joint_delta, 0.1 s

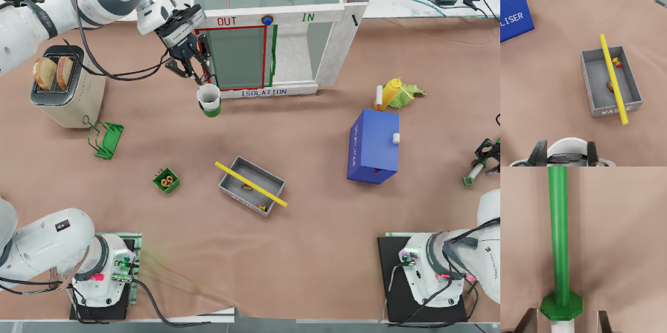R joints -102 27 56 -141 -32 134 29, 293 -776 25, -21 22 -95, -72 -69 0, 49. L joints 30 17 -59 -102 -20 103 107, 460 172 343, -37 -43 -82, -76 64 1, 32. Camera -50 34 1037, 33 1 -94, -1 -100 -1

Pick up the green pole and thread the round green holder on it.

R511506489491479519514496 L500500500500499500500468
